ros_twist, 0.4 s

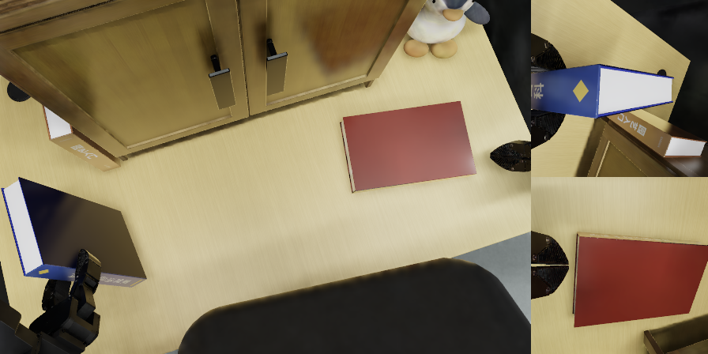R 208 -486 82, 40 38 -83, 91 -14 38, 0. L 235 309 211, 70 0 -71, 24 -94 25, 35. Camera 147 16 969, 17 -5 -98, -30 -95 0

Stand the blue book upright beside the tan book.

right_twist: {linear: {x: -0.001, y: -0.012, z: -0.001}, angular: {x: 0.01, y: 0.00, z: 0.00}}
right_gripper: {position: 0.000}
left_twist: {linear: {x: 0.053, y: 0.025, z: -0.051}, angular: {x: 0.52, y: -0.46, z: -0.42}}
left_gripper: {position: 0.000}
